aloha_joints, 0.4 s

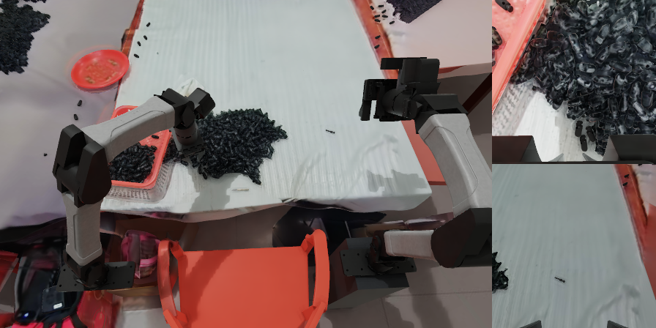R joints -1 72 71 -40 0 1, 339 -390 225, 76 -1 -65, -2 -100 -1, 74. L joints -40 118 101 -66 -12 -58, 308 122 78, 22 8 -97, 32 -95 0, 20. Camera -183 -11 845, 52 -3 -85, -5 -100 0
[-0.700, 2.064, 1.769, -1.151, -0.204, -1.018, 0.27, -0.017, 1.253, 1.246, -0.701, -0.003, 0.010, 1.00]

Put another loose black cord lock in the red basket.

[-0.765, 2.104, 1.725, -1.114, -0.211, -1.204, 0.27, -0.017, 1.253, 1.246, -0.701, -0.003, 0.010, 1.00]
